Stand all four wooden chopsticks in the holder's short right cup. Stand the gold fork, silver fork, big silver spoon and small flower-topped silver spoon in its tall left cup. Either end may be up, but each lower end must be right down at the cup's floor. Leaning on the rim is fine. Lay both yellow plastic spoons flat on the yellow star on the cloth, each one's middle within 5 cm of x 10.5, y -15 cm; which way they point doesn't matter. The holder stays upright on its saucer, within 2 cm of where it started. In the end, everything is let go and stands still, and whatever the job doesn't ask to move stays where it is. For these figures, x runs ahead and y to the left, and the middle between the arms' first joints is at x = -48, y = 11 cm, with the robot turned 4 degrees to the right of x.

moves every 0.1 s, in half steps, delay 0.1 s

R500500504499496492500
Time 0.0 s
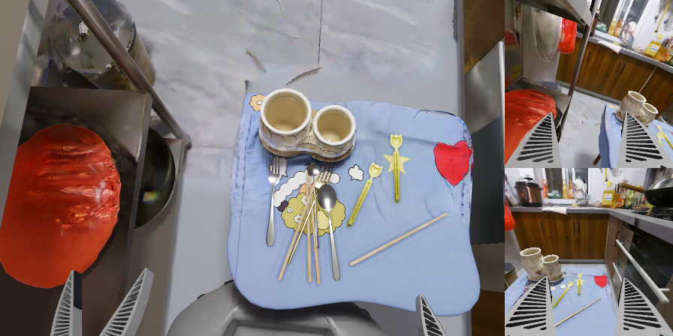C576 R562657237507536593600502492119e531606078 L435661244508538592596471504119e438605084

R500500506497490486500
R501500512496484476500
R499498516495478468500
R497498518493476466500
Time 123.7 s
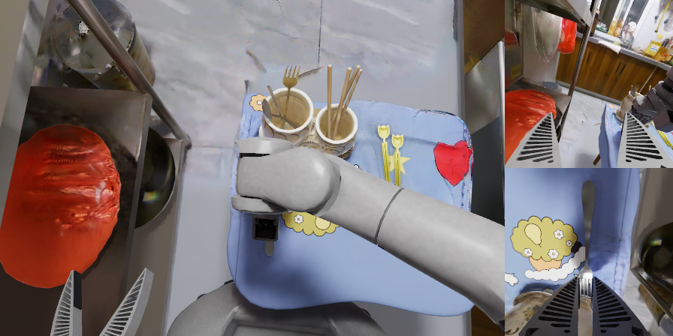C576 R497706291501598521400500506021e561599227 L435661244508538592596471504119e438605084

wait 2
R500472500504492500490
R500444500510482501490
R505422508520476500490
R505414512526476500490
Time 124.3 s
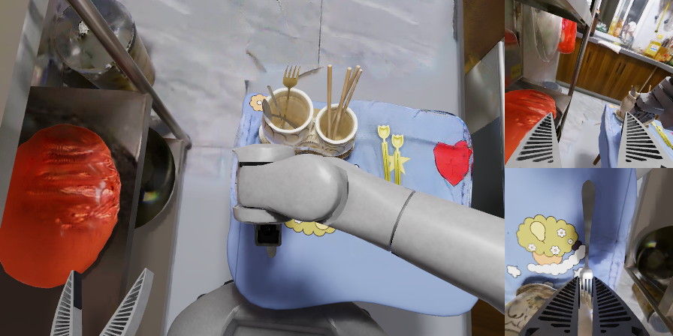C576 R496699290498597526400499497021e566595227 L435661244508538592596471504119e438605084

R507408515530478502490
R511406517534478503490e571440486
R514404521534482503490e571444480
R508396529537484505490
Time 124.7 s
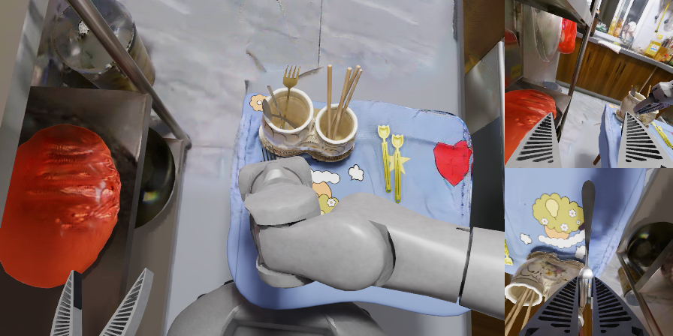C576 R496680292491589545402500480021e579585225 L435661244508538592596471504119e438605084

R513400531537486507490
R516404529535490509490
R517406535535492509490
R515408535537492509490
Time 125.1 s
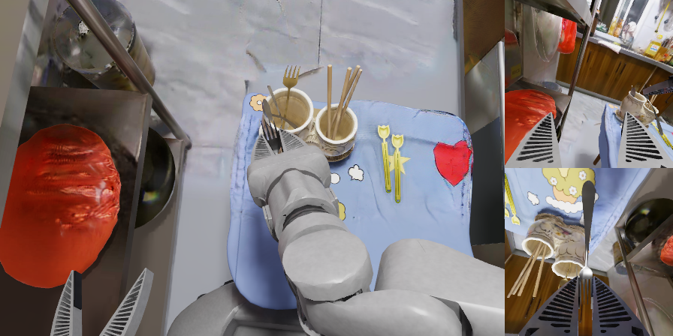C576 R497659298481573566404501471021e592580219 L435661244508538592596471504119e438605084

R515414537537496509490
R517420535535498511490
R517428535535498511490
R517440533535500511490
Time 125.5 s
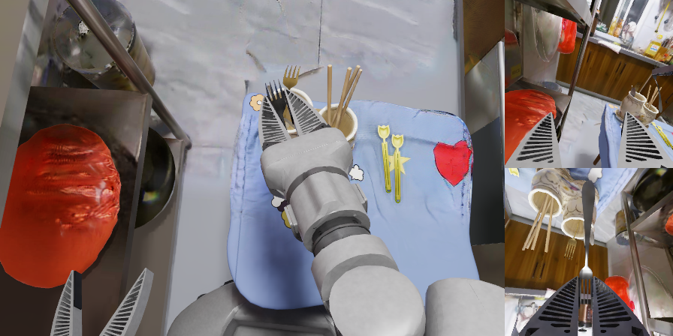C576 R499640307474550582405503468021e600581212 L435661244508538592596471504119e438605084

R517452531535502511490
R516462529535502509490e512556473
R516478527533504509490e504566478
R520492526531506512490
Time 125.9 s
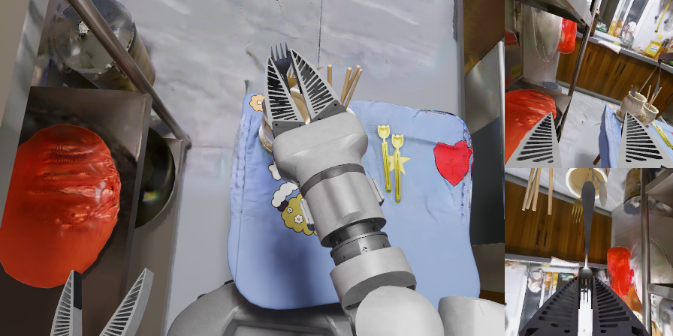C576 R501627313471526592405505468021e604587207 L435661244508538592596471504119e438605084

R514506523533504509490
R510518519533504509490
R507540511527504508490
R503554508521504506490e467586485
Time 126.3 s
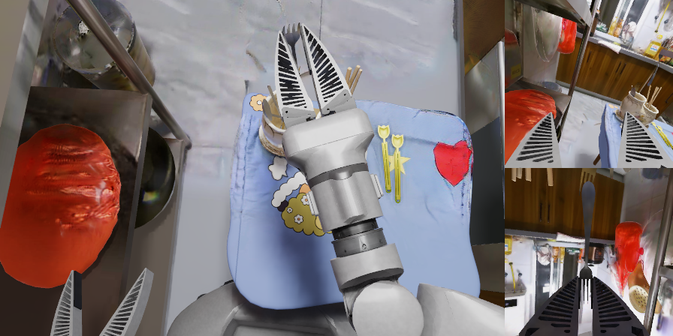C576 R505623319473496596404506474021e601602204 L435661244508538592596471504119e438605084

R500572502508502503490e472578478
R499596492
R495562492
R496554494
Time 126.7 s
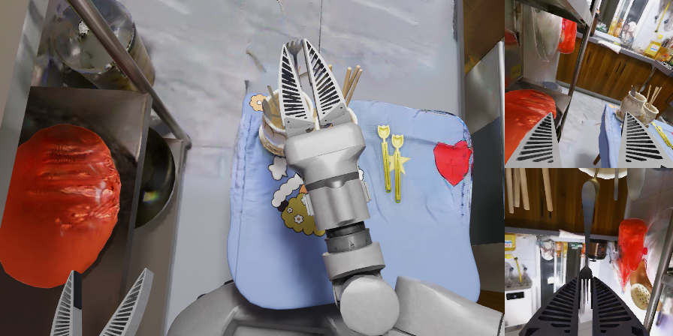C576 R506635320475489596403505476021e595615202 L435661244508538592596471504119e438605084

R498566494
R497584492e476558470
R493556493e484544473
R499568488
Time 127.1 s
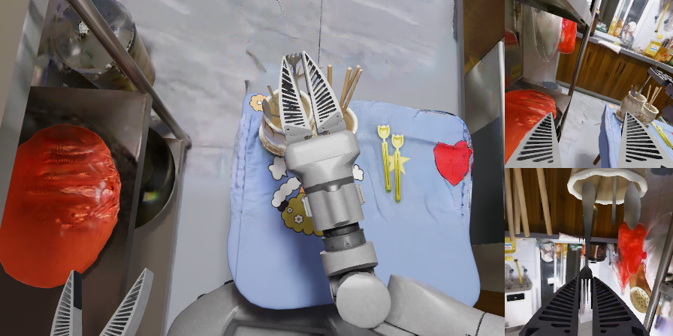C576 R506645321475489596403505476021e591622199 L435661244508538592596471504119e438605084

R497572492
R497578492
R493554491
R493544491
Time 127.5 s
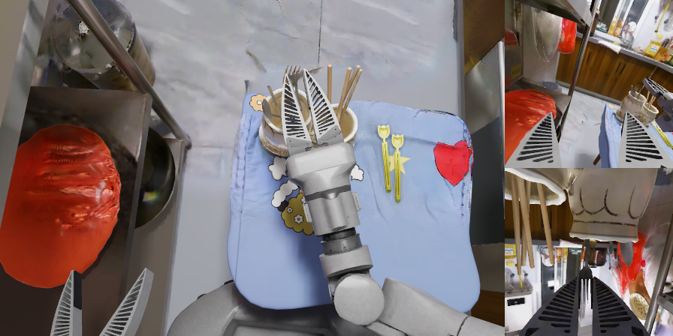C576 R507656320475489596403505476021e587628196 L435661244508538592596471504119e438605084

R495542492e480530480
R495542492e480528480
R495542488
R493532491
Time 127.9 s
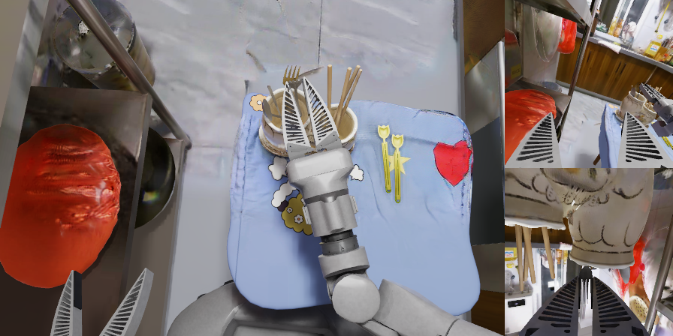C576 R507664320476489596403505476020e583633194 L435661244508538592596471504119e438605084

R495524492
R496520494
R496518494
R496518494
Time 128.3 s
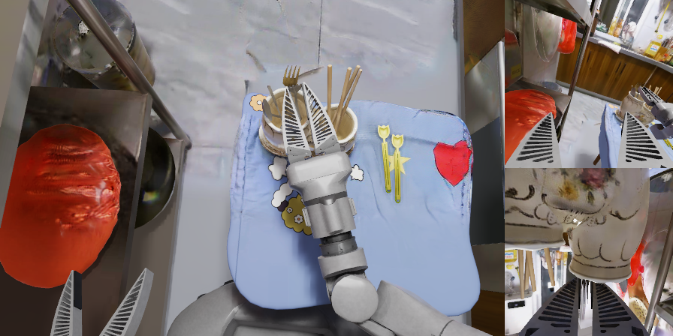C576 R507668320475489596403505476020e581635193 L435661244508538592596471504119e438605084

R496518494
R496518494
R496516494
R496512494
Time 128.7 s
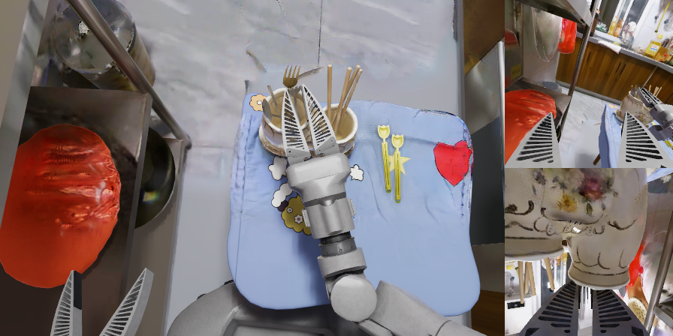C576 R506669320475489596403505475020e580636192 L435661244508538592596471504119e438605084

R498508494
R498506494
R498506494
R498506496
R498504496
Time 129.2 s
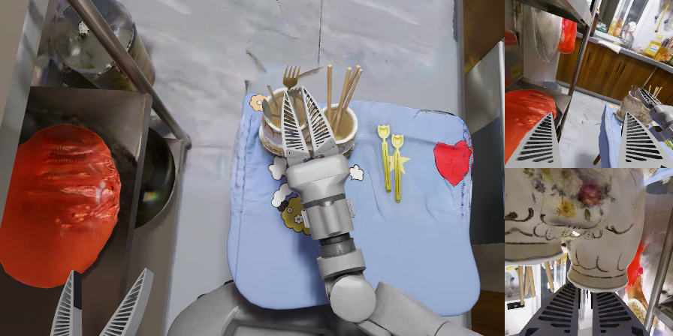C576 R506670320475489596403505475020e579636192 L435661244508538592596471504119e438605084

hold
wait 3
R500500500500500500517
R500500500500500500517
R500500500500500500515
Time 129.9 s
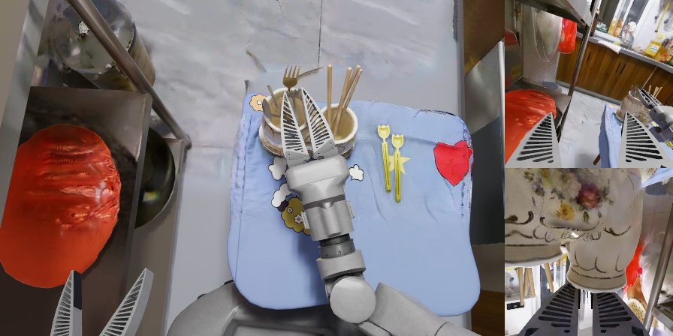C576 R506671319475490596403505475021e579637192 L435661244508538592596471504119e438605084

hold
hold
hold
hold
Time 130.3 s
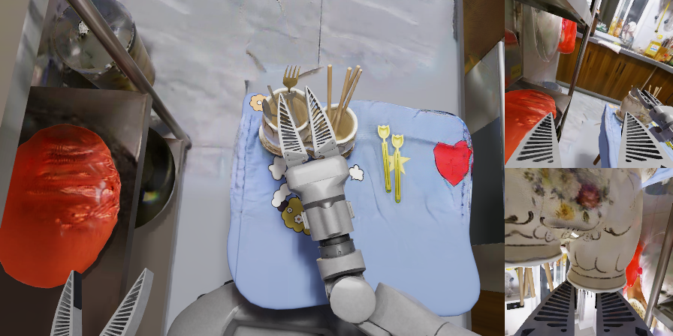C576 R506671319475490596403505475036e580636191 L435661244508538592596471504119e438605084

R503496488
R506494473
R514492455
R520488444
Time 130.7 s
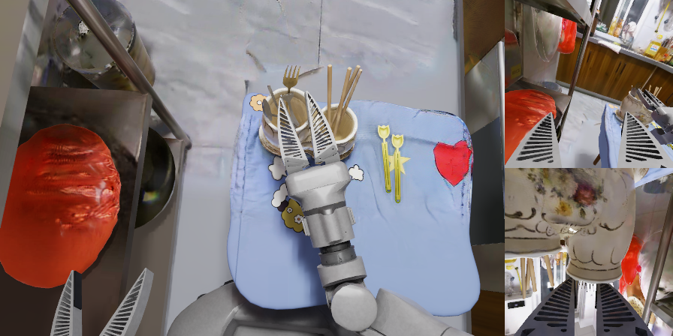C576 R506669315475489596403504475036e582635190 L435661244508538592596471504119e438605084

R525472434500500498536
R528456429500500498536
R530442429500502498540e570472446
R530434427500502498540e565474435
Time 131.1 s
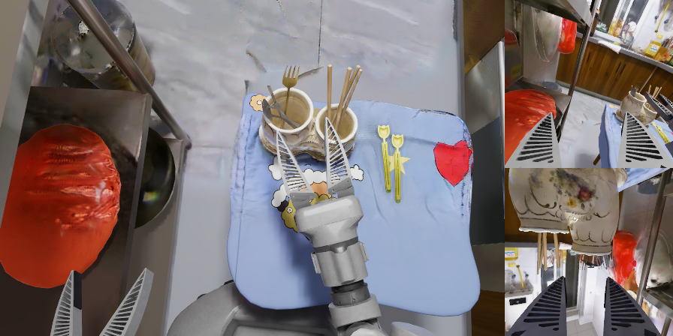C576 R509664302474489596404504474069e592631186 L435661244508538592596471504119e438605084

R524476450498502496539
R515500485498502496521
R506502502500502498508
R504502502
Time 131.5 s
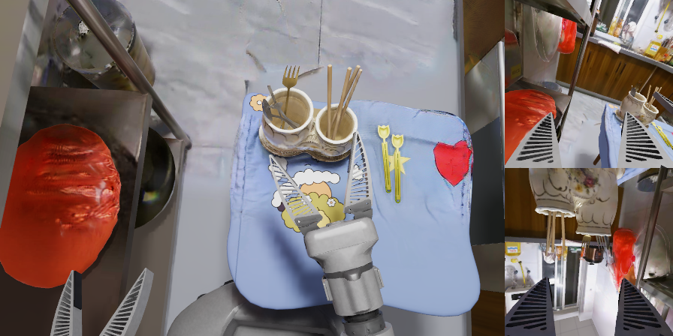C576 R512656293474489596403505475119e600628178 L435661244508538592596471504119e438605084

hold
hold
hold
hold
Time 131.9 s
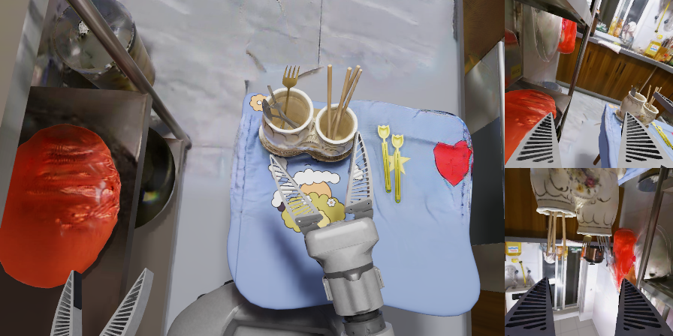C576 R513656293475489596403505475120e600628178 L435661244508538592596471504119e438605084

hold
hold
hold
hold
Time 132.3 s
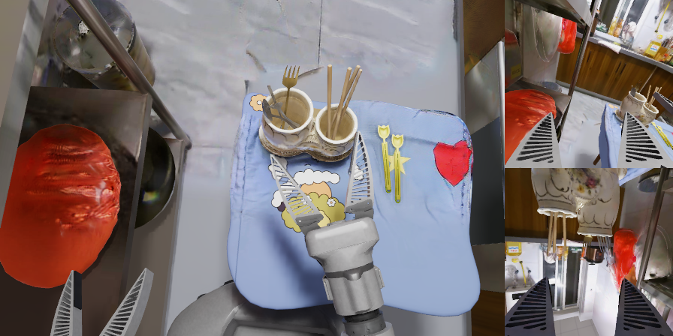C576 R513656293475489596403506475120e600628178 L435661244508538592596471504119e438605084

hold
hold
hold
hold
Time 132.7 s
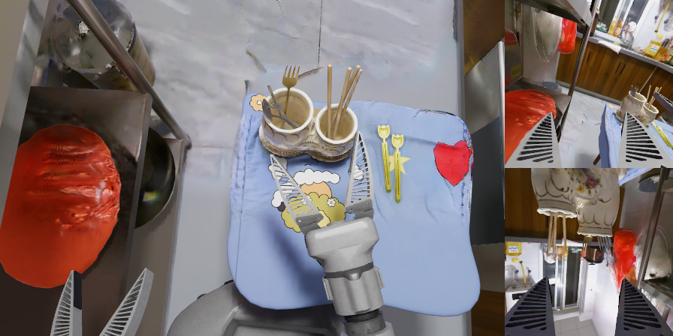C576 R513656293475489596403506475120e600628178 L435661244508538592596471504119e438605084

done
